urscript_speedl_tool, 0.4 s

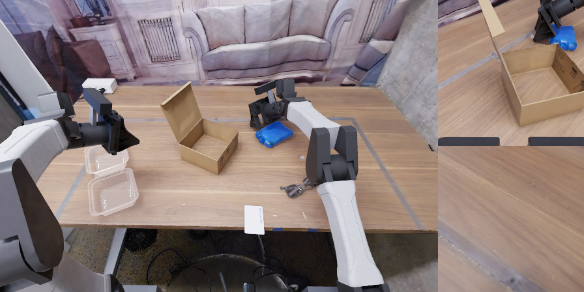R 161 608 717, -46 60 66, 82 0 57, 74. L -243 456 454, 65 42 63, 70 -1 -72, 0. Camera 622, -1 72 69, 100 1 0

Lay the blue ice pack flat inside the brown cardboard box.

speedl(in_tool([-0.020, -0.004, -0.059, 0.15, -0.04, -0.11]), a=5) # right
rq_move(0) # right
speedl(in_tool([0.000, 0.000, 0.000, 0.00, 0.00, 0.00]), a=5) # left
rq_move(255) # left
